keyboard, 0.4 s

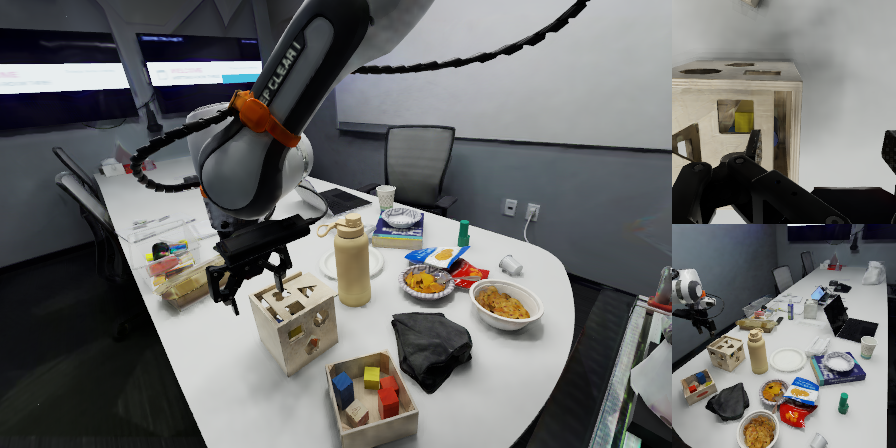R -177 350 428, 1 100 -3, -77 -1 -63, 87. Camera 542, -4 42 91, 100 9 0

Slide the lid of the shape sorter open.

> a9 f11 s4
